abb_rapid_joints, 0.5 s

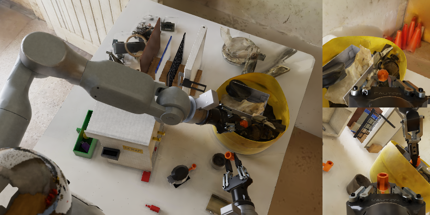R joints -151 -7 73 111 25 17 23, 481 -255 70, 83 48 -30, 55 -54 64, 25. L joints 142 79 -98 -87 -110 16 -20, 567 -238 144, 45 -64 -63, -82 -57 -1, 25. Camera 43 -229 1156, 40 22 -89, 47 -88 0
T_ROB_R: MoveAbsJ [-150.9,-7.3,73.3,111.0,25.2,16.7,23.2], vmax, fine, tool0;
T_ROB_R: g_MoveTo 25.0;
T_ROB_L: MoveAbsJ [141.6,79.3,-98.1,-87.4,-109.9,16.2,-19.6], vmax, fine, tool0;
T_ROB_L: g_MoveTo 24.9;

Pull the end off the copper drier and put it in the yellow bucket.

T_ROB_R: MoveAbsJ [-150.4,-7.7,72.6,113.1,7.9,2.9,27.5], vmax, fine, tool0;
T_ROB_R: g_MoveTo 0.0;
T_ROB_L: MoveAbsJ [141.9,79.3,-98.5,-87.4,-109.8,16.1,-19.9], vmax, fine, tool0;
T_ROB_L: g_MoveTo 39.7;
